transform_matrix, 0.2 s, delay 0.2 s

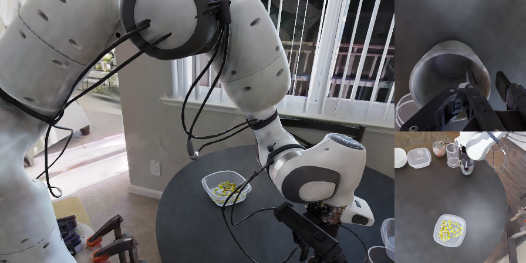R 557 -266 93, -1 1 -100, 8 100 1, 30. Camera 55 -484 660, 52 75 -42, 83 -56 2
matrix: -0.997 0.083 -0.008 0.557 0.083 0.997 0.009 -0.266 0.009 0.008 -1.000 0.093; gripper: 0.030

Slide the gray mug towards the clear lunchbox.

matrix: -0.997 0.083 -0.003 0.558 0.083 0.997 0.002 -0.267 0.003 0.002 -1.000 0.092; gripper: 0.000
